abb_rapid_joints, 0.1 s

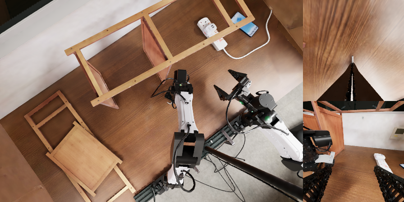R joints 3 0 0 -5 -6 -2, 244 -217 168, 98 16 -9, 16 -99 3, 94. L joints -40 125 90 -55 0 25, 312 -10 14, 0 1 -100, -91 -41 0, 3. Camera 293 165 950, 8 -7 -99, -59 -80 1
T_ROB_R: MoveAbsJ [3.4,0.3,0.0,-5.1,-5.6,-2.4], vmax, fine, tool0;
T_ROB_R: g_MoveTo 93.7;
T_ROB_L: MoveAbsJ [-40.4,125.2,90.0,-54.9,-0.4,25.1], vmax, fine, tool0;
T_ROB_L: g_MoveTo 2.8;

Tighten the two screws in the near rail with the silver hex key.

T_ROB_L: MoveAbsJ [-40.6,125.1,90.0,-55.2,-0.4,52.3], vmax, fine, tool0;
T_ROB_L: g_MoveTo 0.0;
